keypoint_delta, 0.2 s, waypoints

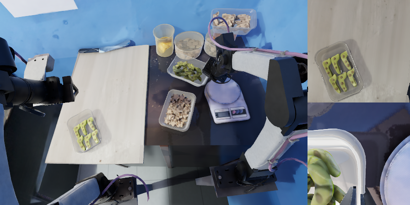R 184 633 449, -15 90 40, 81 35 -47, 3. L -324 384 240, -6 88 47, 99 1 11, 90. Camera 703, -10 89 45, 99 11 0

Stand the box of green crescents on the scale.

R528488473513503501504499503 L500500500
